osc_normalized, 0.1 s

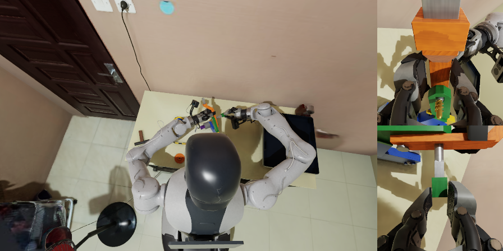R 491 -185 154, 16 85 -50, 67 28 69, 20. L 498 -99 179, 42 -91 -1, -61 -29 74, 27. Camera 26 56 1227, 34 1 -94, -1 -100 -1

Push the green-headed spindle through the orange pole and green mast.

[-0.003, 0.007, 0.001, 0.000, 0.000, 0.000, 1.00, 0.000, 0.000, 0.000, 0.000, 0.000, 0.000, 1.00]
